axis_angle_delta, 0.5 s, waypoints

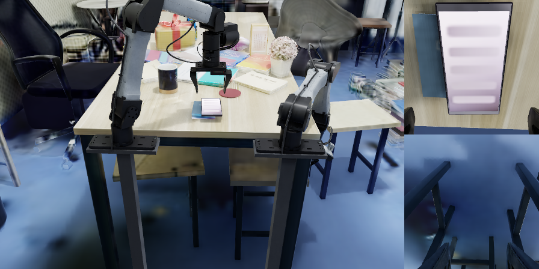R 372 -414 -305, 8 13 -99, -100 -2 -9, 46. L 222 -8 96, -2 0 -100, 5 -100 0, 91. Camera -930 -32 580, 87 4 -50, 5 -100 0

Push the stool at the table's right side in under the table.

right position: -0.4 1.2 0.0; rotation: 0.98 0.11 0.16 2.4; gripper: 4.5
left position: 0.4 0.1 -0.9; rotation: 0.90 -0.27 0.35 0.4; gripper: 9.2
